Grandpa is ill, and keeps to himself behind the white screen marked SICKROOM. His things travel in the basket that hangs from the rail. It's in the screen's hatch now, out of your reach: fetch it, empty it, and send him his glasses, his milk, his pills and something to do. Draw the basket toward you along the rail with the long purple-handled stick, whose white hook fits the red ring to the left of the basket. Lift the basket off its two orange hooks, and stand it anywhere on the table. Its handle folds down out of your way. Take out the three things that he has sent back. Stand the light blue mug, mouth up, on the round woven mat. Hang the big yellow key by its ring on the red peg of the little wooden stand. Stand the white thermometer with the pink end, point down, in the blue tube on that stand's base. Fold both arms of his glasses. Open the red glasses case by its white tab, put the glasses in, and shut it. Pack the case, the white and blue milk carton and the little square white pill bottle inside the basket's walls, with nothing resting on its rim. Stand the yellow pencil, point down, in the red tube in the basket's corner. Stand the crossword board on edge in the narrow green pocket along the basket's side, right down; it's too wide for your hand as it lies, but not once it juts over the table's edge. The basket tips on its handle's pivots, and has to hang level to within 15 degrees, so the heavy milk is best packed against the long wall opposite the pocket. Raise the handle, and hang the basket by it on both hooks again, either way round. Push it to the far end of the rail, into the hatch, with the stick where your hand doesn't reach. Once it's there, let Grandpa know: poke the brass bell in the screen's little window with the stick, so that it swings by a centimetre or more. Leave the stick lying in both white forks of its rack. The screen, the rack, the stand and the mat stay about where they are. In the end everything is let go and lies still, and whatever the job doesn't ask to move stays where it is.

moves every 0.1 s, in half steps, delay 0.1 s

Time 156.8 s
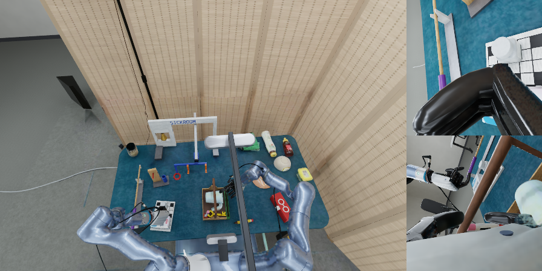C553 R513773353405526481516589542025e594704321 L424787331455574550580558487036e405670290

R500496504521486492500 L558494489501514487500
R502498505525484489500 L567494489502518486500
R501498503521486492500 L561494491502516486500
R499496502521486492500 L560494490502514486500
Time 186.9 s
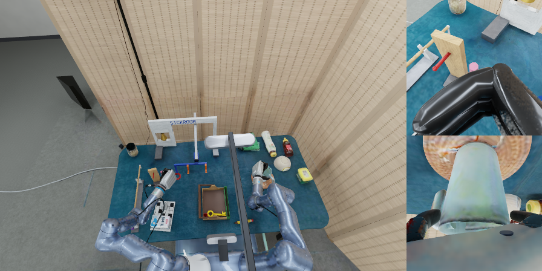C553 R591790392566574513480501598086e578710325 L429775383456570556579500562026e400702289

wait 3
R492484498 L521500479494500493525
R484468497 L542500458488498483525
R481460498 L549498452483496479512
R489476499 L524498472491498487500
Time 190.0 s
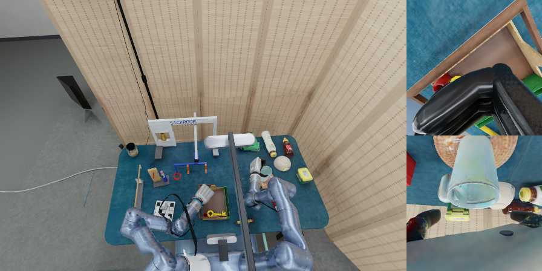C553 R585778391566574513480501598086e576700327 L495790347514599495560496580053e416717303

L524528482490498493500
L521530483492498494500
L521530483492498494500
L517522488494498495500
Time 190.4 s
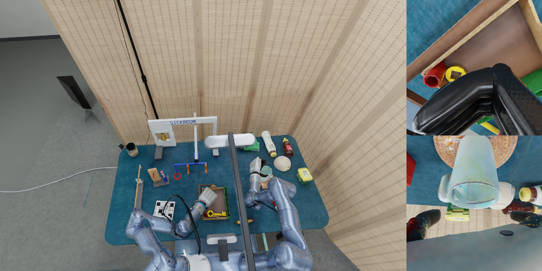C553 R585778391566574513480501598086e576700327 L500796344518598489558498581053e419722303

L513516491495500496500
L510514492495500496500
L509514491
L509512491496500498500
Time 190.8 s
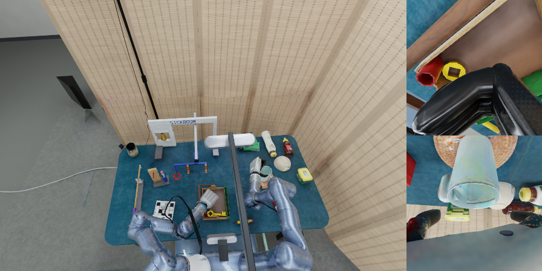C553 R585778391566574513480501598087e576700327 L502799343521597487558499582053e420724302

L510512493
L509512495497498497500
L508508493
L503504495
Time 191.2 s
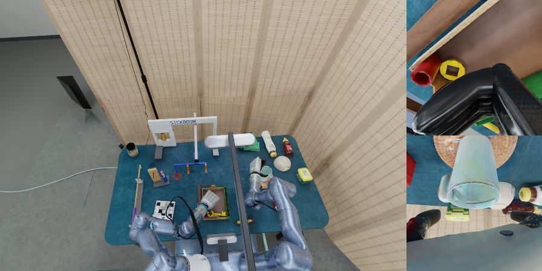C553 R585778391566574513480501598087e576700327 L503801342523596485557499582053e421726301

hold
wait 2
L500508500
L500512500
L501514498
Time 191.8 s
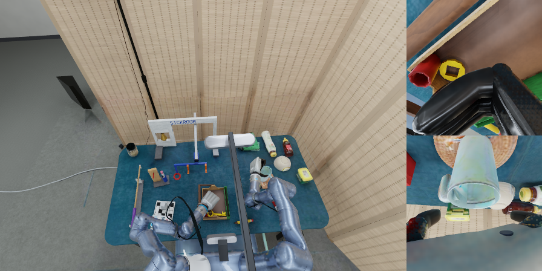C553 R585778391566574513480501598087e576700327 L503802342523596485557499582053e421727301

L501514498
L501516498
L501514498
L501508498
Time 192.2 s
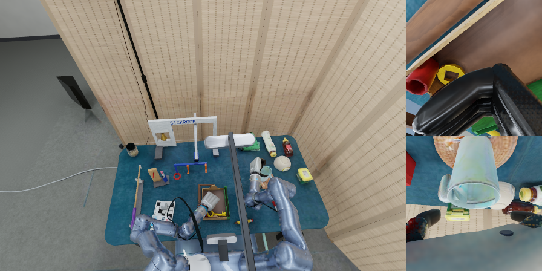C553 R585778391566574513480501598087e576700327 L503805342523596485557499582053e422729300

L501510498
L501514498
L501514498
L501514498
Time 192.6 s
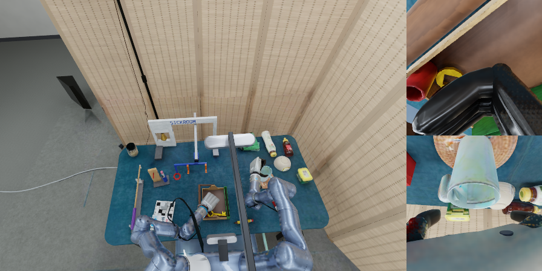C553 R585778391566574513480501598087e576700327 L503808342523596485557499582053e422730299

L501508498
L501508498
L503512499
L501512498
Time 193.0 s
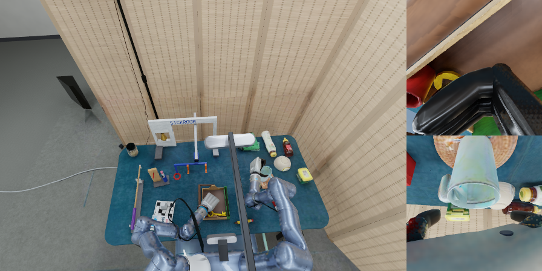C553 R585778391566574513480501598087e576700327 L503810342523596485557499582053e423731298

L501506498
hold
hold
hold
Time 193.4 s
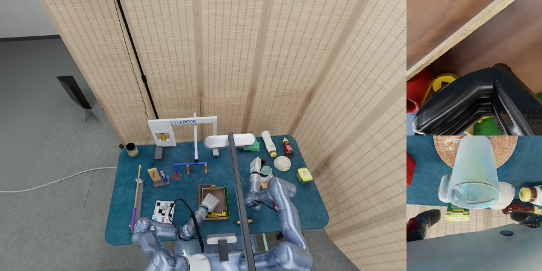C553 R585778391566574513480501598087e576700327 L503811341523596485557499582053e423731298

hold
L500500515
L497500534
L497496545
L494496546
L495496544
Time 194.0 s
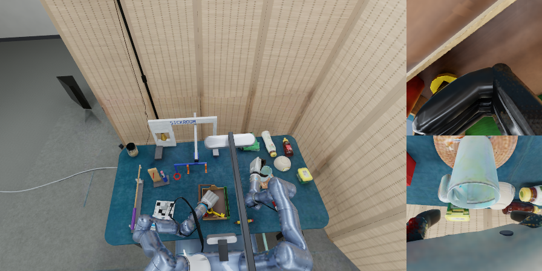C553 R585778391566574513480501598087e576700327 L503811347523596485557500582053e424730301

L495498544
L499478522499502502500
L501456498
L504454473492506507485
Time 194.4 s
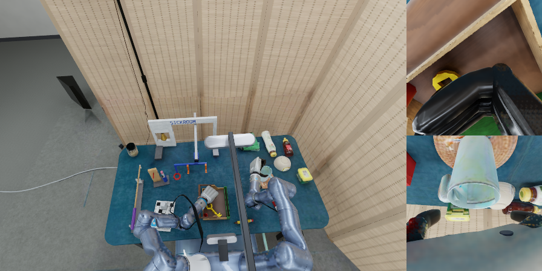C553 R585778391566574513480501598087e576700327 L503808353522596484558500582053e425725305

L503462455485508513485
L502472461488506512478
L499484478494504508484
L498490486495504506500
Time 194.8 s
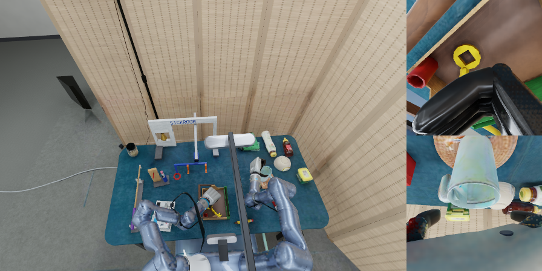C553 R585778391566574513480501598087e576700327 L504801345515596476561510578030e427715311

L500492487496504505500
L501492489
L501492489497502505500
L500492491497502505500
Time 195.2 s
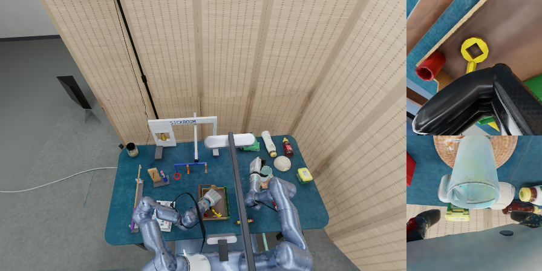C553 R585778391566574513480501598087e576700327 L504800342511595472563515576027e428711314

L500492491497502503500
L497496497
hold
hold
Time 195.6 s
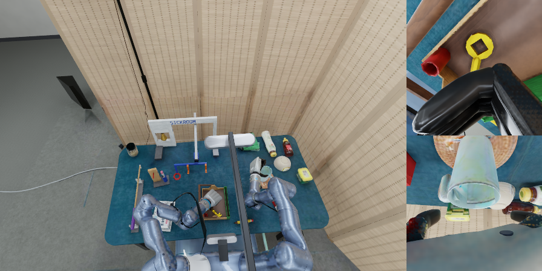C553 R585778391566574513480501598087e576700327 L504799340510595470563517576027e429709315

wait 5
L501516494500514500500
L500534487500528500500
L496526489499520502500
L498524495500510500500
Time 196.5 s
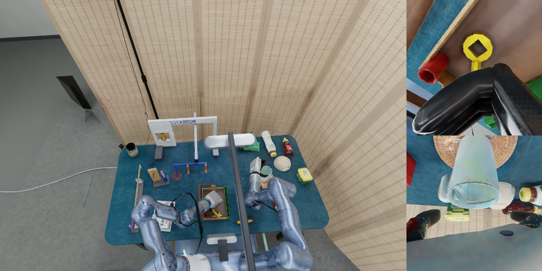C553 R585778391566574513480501598087e576700327 L504803339505595469572518567027e427710314

L501526498502508501500
L501528494500506500500
L503518493
L500516496
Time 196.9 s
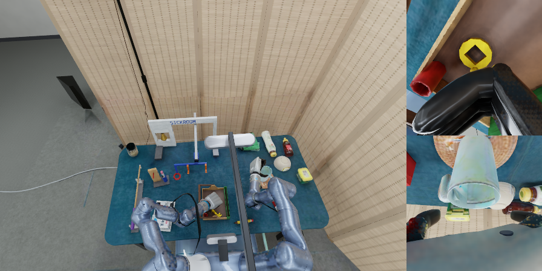C553 R585778391566574513480501598087e576700327 L504807339504595470575517564027e427713313

L502516496
L502516496
L502516496
L502512496
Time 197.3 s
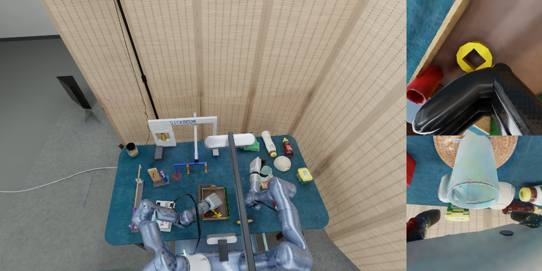C553 R585778391566574513480501598087e576700327 L504810339504595470575517564027e427715311

L502510496498502499489
L502510496498500499489
L501506498500500500482
L502502496500500500486
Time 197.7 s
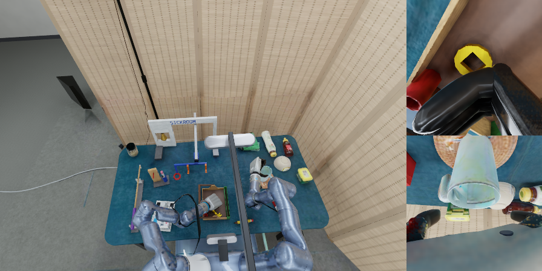C553 R585778391566574513480501598087e576700327 L504812339504595470575517564014e427716311

L501502498500500500491
L501502498500500500491
L501502498500500500491
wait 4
L499478502
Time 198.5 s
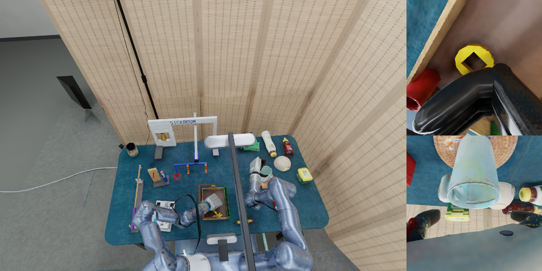C553 R585778391566574513480501598087e576700327 L504812339504595470575517564013e427716311

L499454506
L485428524506502505491
L469414534513504510491
L451414539521506516491
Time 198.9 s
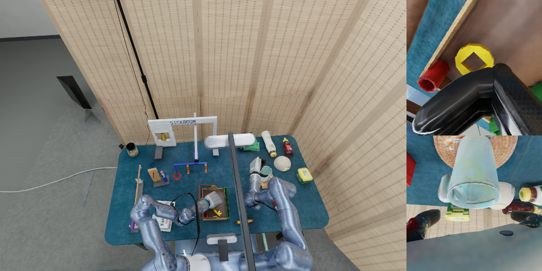C553 R585778391566574513480501598087e576700327 L502802340501596472576518563013e427706314

L439418538524508520491
L434440533522508519491
L436458530521508516491
L440468521517508515491
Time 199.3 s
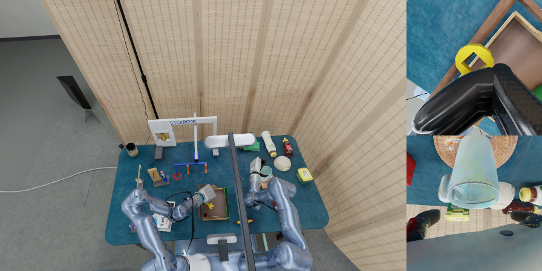C553 R585778391566574513480501598087e576700327 L489787347486598488577518561013e424688314

L437472522519506516491
L433476522521506516491
L436480519517506515491
L435484521519508516491
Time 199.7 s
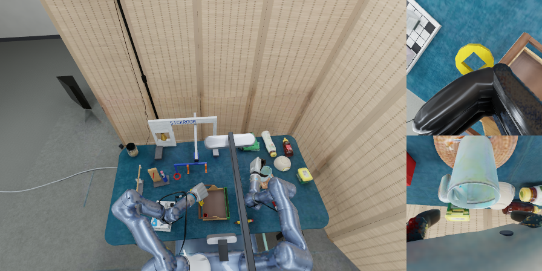C553 R585778391566574513480501598087e576700327 L475782351475597502578519560013e418684310

L434488523520508518491
L441492519517506516491
L442494522519506516491e469508472
L434500524521508516491e463518470
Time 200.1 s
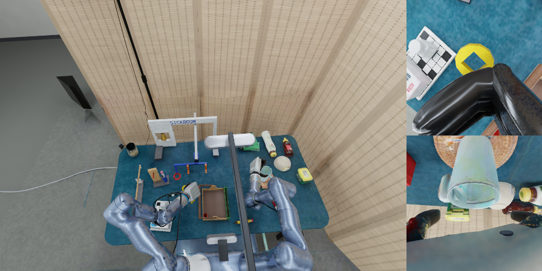C553 R585778391566574513480501598087e576700327 L463781355463592517579521557013e413683305

L442502522518506513491
L444504521517508515491
L436504523520508518491
L442506520517506515491
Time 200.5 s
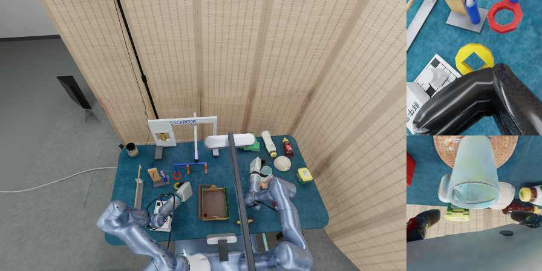C553 R585778391566574513480501598087e576700327 L449782360455584531579522556013e407687300

L445506519517508515491
L441504523521508516491
L445504519517506515491
L448504518517508515491
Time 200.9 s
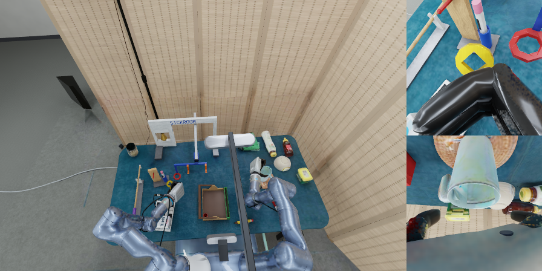C553 R585778391566574513480501598087e576700327 L437784364448574543580524555013e404692295

L441504523519510516491
L445506519517508515491
L447504520519508516491
L447506520517508515491
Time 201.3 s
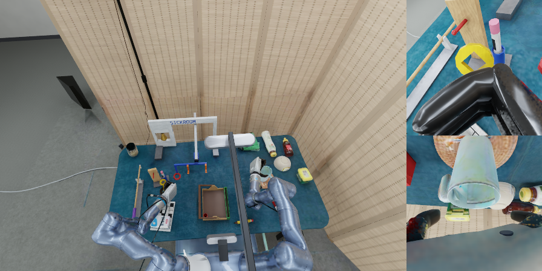C553 R585778391566574513480501598087e576700327 L427785368444563554580526554013e402696293

L450506519516506514491
L475502511509504509491
L481502509508504506491
L475502511510504507491
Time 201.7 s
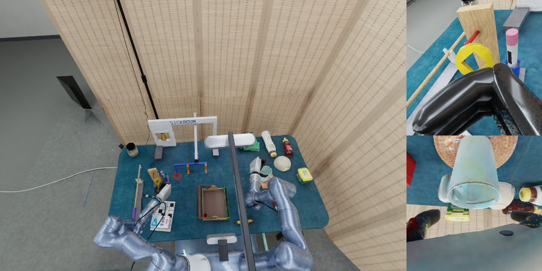C553 R585778391566574513480501598087e576700327 L418787371441553561580528554013e402702292

L474502508510504507491
L481502507506504505491
L486500507506502505491
L489500506505502504491
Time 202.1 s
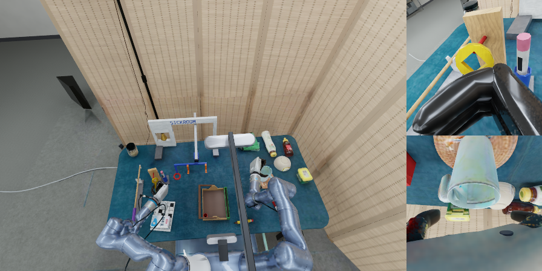C553 R585778391566574513480501598087e576700327 L413787373440546565580528553013e402706291

L489500506505502503491
L486500507505502503491
L489502504505502504491
L492500503
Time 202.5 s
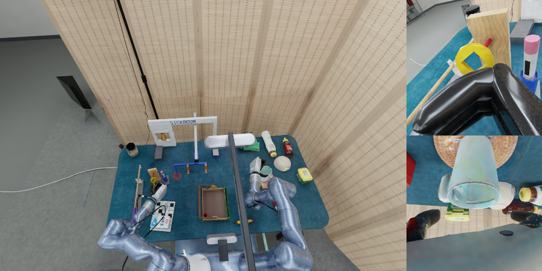C553 R585778391566574513480501598087e576700327 L410788374439542567579529553013e403709291

hold
hold
hold
hold
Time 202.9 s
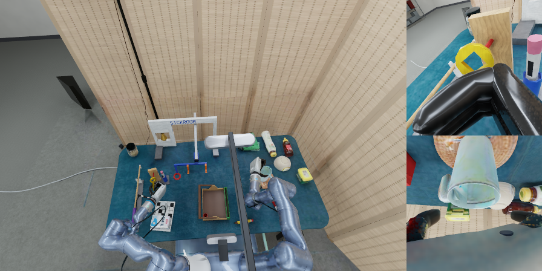C553 R585778391566574513480501598087e576700327 L410788374439541568579529553013e403710291

hold
L499500511
L497502521
L499502526
L500504524
L500502515
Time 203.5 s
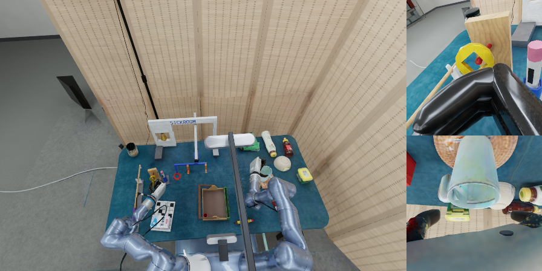C553 R585778391566574513480501598087e576700327 L409789378439541568579529554013e404711292

L499502511
L499504513
L500504515
L502502510
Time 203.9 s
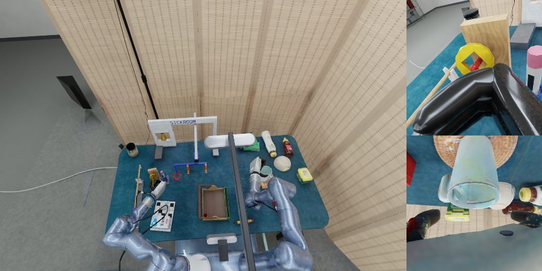C553 R585778391566574513480501598087e576700327 L408789381439542568579529554013e406713293

L501506507
L500510509
L502508505
L503502503500502500514
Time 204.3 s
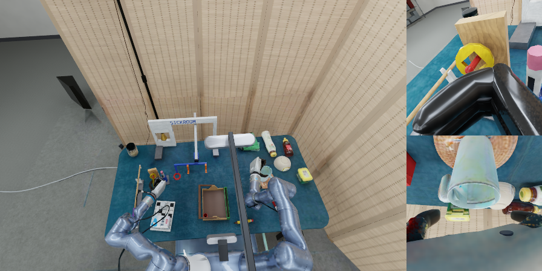C553 R585778391566574513480501598087e576700327 L408790382439541568579529554013e407714294

L502500501500500500507
hold
hold
L498498504
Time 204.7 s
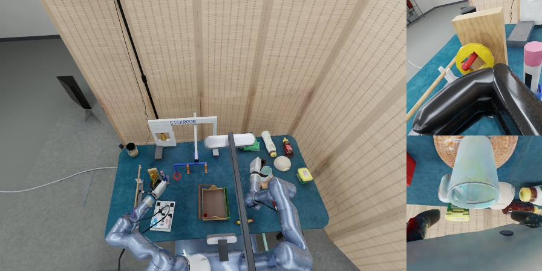C553 R585778391566574513480501598087e576700327 L408791382440542568580529553014e407714294

hold
L499498502500500500517
L500500500500500500517
L500500500500500500510
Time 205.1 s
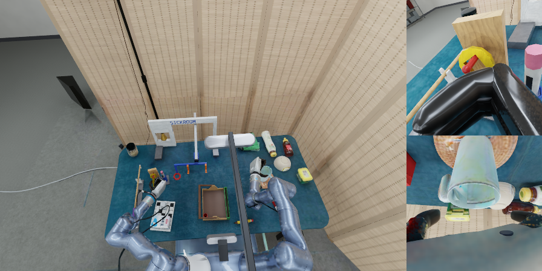C553 R585778391566574513480501598087e576700327 L408791382439541568579529553024e407714294

hold
hold
hold
hold
